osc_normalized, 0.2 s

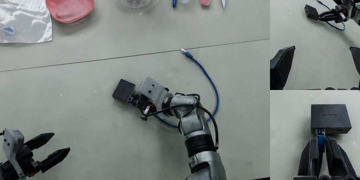R 396 -92 19, 43 72 -55, 86 -52 0, 10. L 277 102 72, 55 -80 -26, -63 -59 50, 77. Camera 79 -61 758, 43 -4 -90, -8 -100 1

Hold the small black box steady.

[-0.037, 0.059, 0.127, 0.156, 0.080, 0.013, 1.00, 0.051, -0.021, 0.052, -0.185, -0.007, -0.029, -0.79]
